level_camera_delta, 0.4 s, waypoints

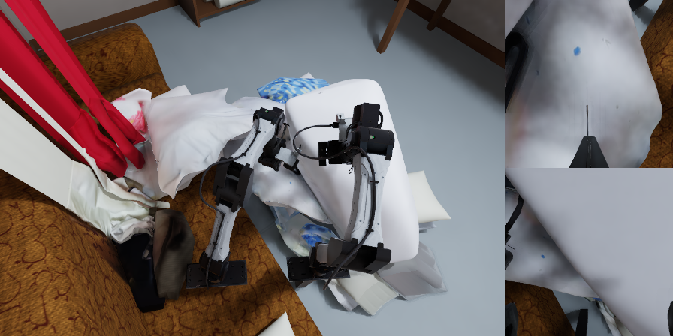R 248 680 433, -4 90 44, 100 2 4, 98. L 79 859 494, 23 95 -19, -49 -5 -87, 0. Camera 975, -1 87 50, 100 1 0

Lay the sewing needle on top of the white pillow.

R500500500 L495483503504502498500
